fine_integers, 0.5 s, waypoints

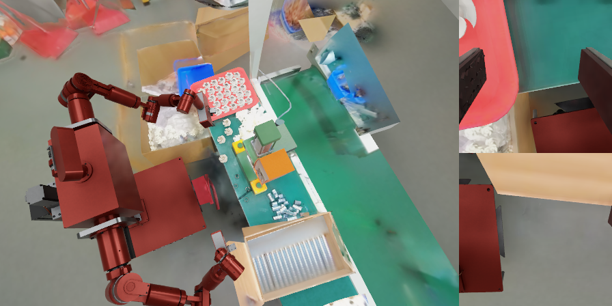R 318 -416 83, 1 -3 -100, -1 -100 3, 94. L 495 221 67, 25 -5 -97, -18 -98 0, 55. Camera 376 -332 1241, 11 28 -95, 93 -37 0
31779,-41607,8271,31075,-175,200,9400,49524,22106,6721,30783,-2761,3953,5545

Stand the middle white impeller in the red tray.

31784,-41605,8273,31077,-176,205,9400,49327,11670,6458,30754,-2774,4043,5556
